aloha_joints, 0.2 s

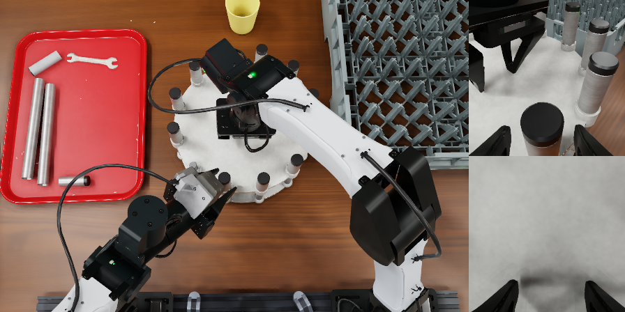R joints 39 117 100 -64 1 37, 333 18 119, 11 8 -99, 2 -100 -8, 48. L joints -34 45 9 17 13 5, 217 54 151, 63 -70 -33, -75 -66 -1, 44. Camera 27 36 915, 30 -1 -95, -1 -100 0
[-0.590, 0.782, 0.150, 0.292, 0.219, 0.095, 0.48, 0.683, 2.047, 1.741, -1.114, 0.017, 0.645, 0.51]

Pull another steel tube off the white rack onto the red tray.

[-0.601, 0.803, 0.146, 0.321, 0.207, 0.077, 0.49, 0.676, 2.086, 1.697, -1.107, 0.016, 0.643, 0.52]
